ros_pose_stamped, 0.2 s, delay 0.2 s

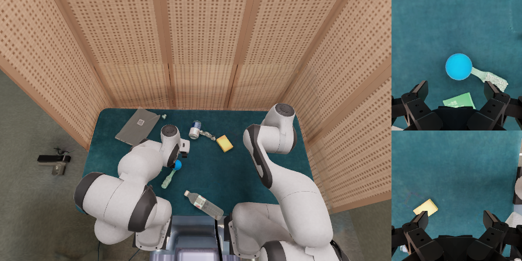R 331 -255 321, 2 2 -100, -100 0 -2, 85. L 311 167 130, 1 1 -100, -100 -1 -1, 85. Camera -134 34 1268, 49 2 -87, 7 -100 2
right_pose: {position: {x: 0.3307, y: -0.2554, z: 0.3206}, orientation: {x: -0.706, y: 0.708, z: 0.000, w: 0.014}}
right_gripper: {position: 0.0849}
left_pose: {position: {x: 0.3107, y: 0.1668, z: 0.1303}, orientation: {x: -0.711, y: 0.703, z: 0.000, w: 0.004}}
left_gripper: {position: 0.0849}

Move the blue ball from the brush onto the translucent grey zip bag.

left_pose: {position: {x: 0.3045, y: 0.1605, z: 0.1159}, orientation: {x: -0.718, y: 0.696, z: 0.000, w: -0.004}}
